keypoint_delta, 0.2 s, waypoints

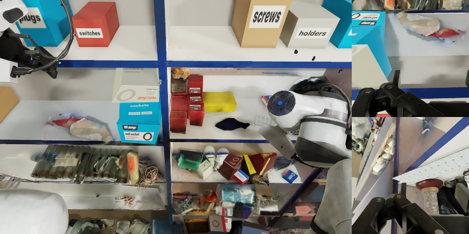R 471 588 524, 61 71 34, -46 -2 89, 69. L -358 299 466, -1 88 47, -100 -2 2, 88. Camera 1035, 0 69 72, 100 0 0

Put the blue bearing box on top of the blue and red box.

R496492521500494550453498527 L500500500
